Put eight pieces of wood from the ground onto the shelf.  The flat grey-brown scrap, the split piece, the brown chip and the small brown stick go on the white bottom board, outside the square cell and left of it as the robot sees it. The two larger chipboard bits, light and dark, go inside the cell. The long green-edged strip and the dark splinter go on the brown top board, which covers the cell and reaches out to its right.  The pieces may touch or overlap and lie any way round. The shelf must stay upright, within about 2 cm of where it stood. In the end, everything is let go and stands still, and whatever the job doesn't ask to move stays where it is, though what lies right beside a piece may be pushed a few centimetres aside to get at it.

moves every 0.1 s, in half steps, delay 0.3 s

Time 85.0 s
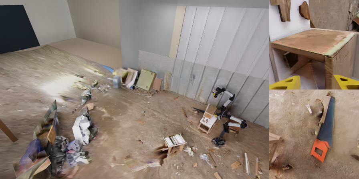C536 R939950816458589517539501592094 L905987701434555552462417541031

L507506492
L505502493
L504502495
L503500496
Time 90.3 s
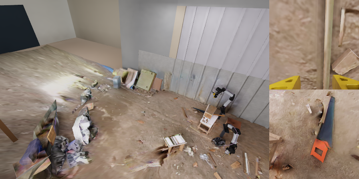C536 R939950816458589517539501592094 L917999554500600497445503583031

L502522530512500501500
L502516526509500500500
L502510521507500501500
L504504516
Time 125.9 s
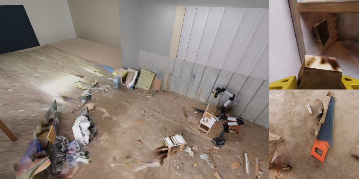C536 R939950816458589517539501592094 L915999712444555562465417543038

L489482508512494505490
L490484507509496504490
L494488506506498503490
L497492504
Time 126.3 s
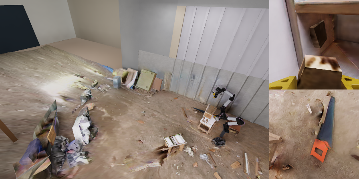C536 R939950816458589517539501592094 L914999712443553562465415541038

hold
hold
hold
hold
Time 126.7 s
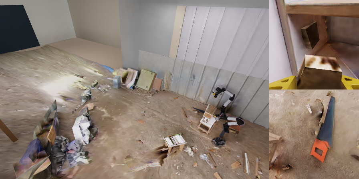C536 R939950816458589517539501592094 L913999713441550563467413537038

L497502506500500500490
L492502511503500501490
L483506520
L477506526
L473508530
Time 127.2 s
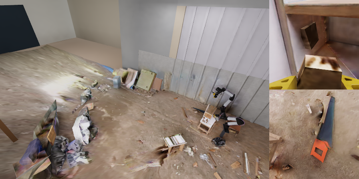C536 R939950816458589517539501592094 L913999714441550563467413537038

L472502537506504503490
L472490542511506503490
L472486546512508505490
L473478548512508505490
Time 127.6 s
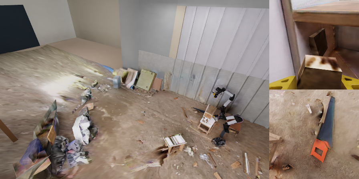C536 R939950816458589517539501592094 L910999715440553560464415539038

L475478547512508505490
L480478543512506505490
L481484537509506504490
L485488531506506503490
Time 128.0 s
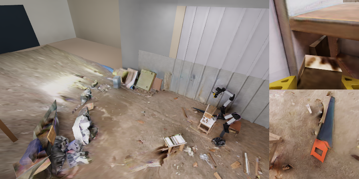C536 R939950816458589517539501592094 L906999718440553560464415539038

L486490525505506502490
L491486521505506502514
L494486519504506503509
L496486518504506503508
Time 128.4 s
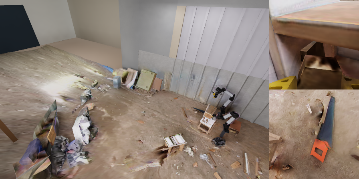C536 R939950816458589517539501592094 L904999721440552561465415538038

L498496513
L498494513
L498494513
L505496504
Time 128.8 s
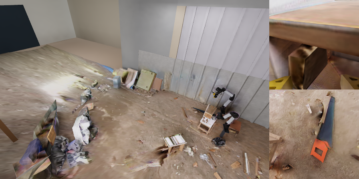C536 R939950816458589517539501592094 L903999722440550562466413537047

L512498493
L525498478
L536496465
L545492453
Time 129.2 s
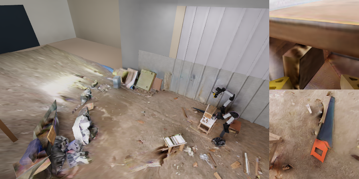C536 R939950816458589517539501592094 L903999723441550563467413537047

L544492447495496496500
L538488439493494495500
L534490432488492495500
L518486418484492495500
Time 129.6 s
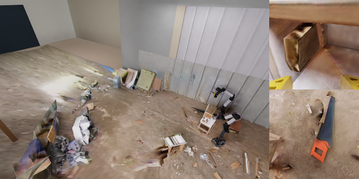C536 R939950816458589517539501592094 L908999721442546567469411535047

L505484407480492492500
L484470397477492492507
L478454399477498492507
L481446404477504492509
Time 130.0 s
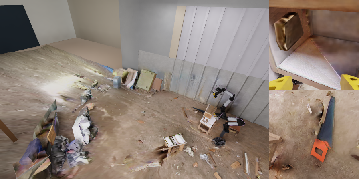C536 R939950816458589517539501592094 L912998714441541569471409529047

L493456413477512490505
L507472437480520488505
L518480461486524487500
L528496489492526489500
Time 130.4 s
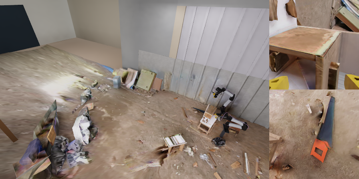C536 R939950816458589517539501592094 L903984697432541561469409527056

L532508508495524491500
L527512513496520493500
L520506508498512496500
L514504504499508498500
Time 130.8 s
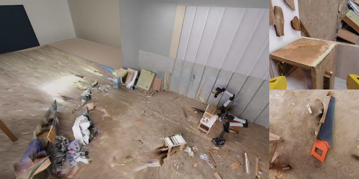C536 R939950816458589517539501592094 L901978689435547559467412533059

L509500504
L505498502
L503496501
L502496499
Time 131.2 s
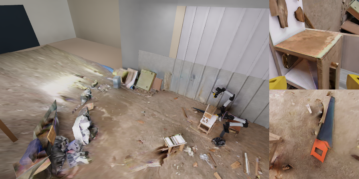C536 R939950816458589517539501592094 L904980690439549562467413537059

L500496500
L500496500
hold
hold
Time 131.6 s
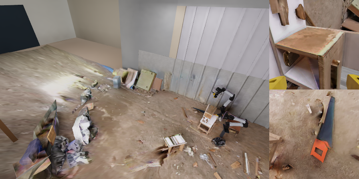C536 R939950816458589517539501592094 L904980690441550563467413537059

R497504504
R491514518503498496500
R482530539507494492500
R473552564511490487500
R467576592517486480500
R467594613521482475500
R468608628524476473500
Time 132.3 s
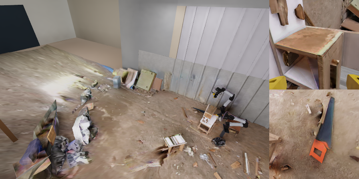C536 R938952818459589517537499593094 L904980690440549563468413537059

R476626639527472470500
R490644648528468467500
R504658649526464464500
R524672648524460460500
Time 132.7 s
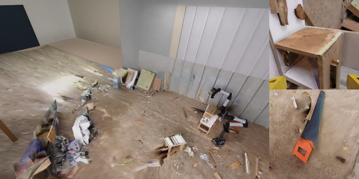C536 R934968833470593519529490595094 L904980690440549563468413537059

R543682638523456458500
R564690625520454456500
R581692606515452456500
R595690590511450456500
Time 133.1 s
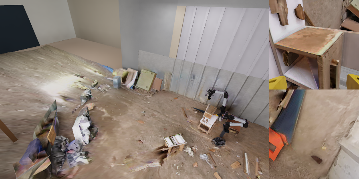C536 R936995854485596522512479597094 L904980690440549563468413537059

R606686568506450456500
R615678546502450456500
R615666525498452458500
R614652505495454460500
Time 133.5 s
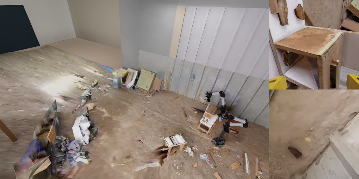C536 R949999868502597522487478597094 L904980690440549563467413537059

R611634491492458464500
R602616480489462467500
R591598475489466472500
R576578473490470476500
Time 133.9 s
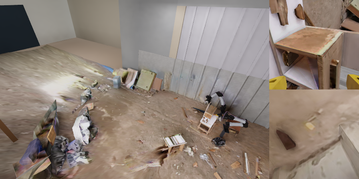C536 R967999870516597521464486592094 L904980690440549563467413537059

R560560473490476481500
R542540478492482484500
R529526482493488488500
R520518483493492490500
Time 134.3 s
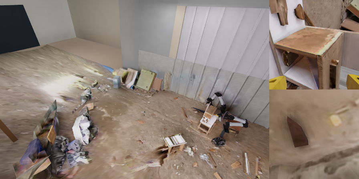C536 R980999866524595519450496587094 L904980690440549563467413537059

R518516479494496492500
R519516476491498491500
R520516474489500492500
R520516474489500492500
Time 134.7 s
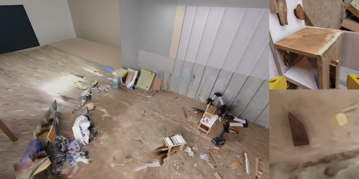C536 R982999867526594521445496584094 L904980690440549563468413537059

R518514475490500494500
R514508479493500495500
R508504485494500497500
R502502492
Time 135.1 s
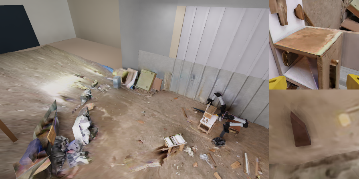C536 R983999866527594520445498583094 L904980690440549563468413537059

hold
hold
hold
R497498504
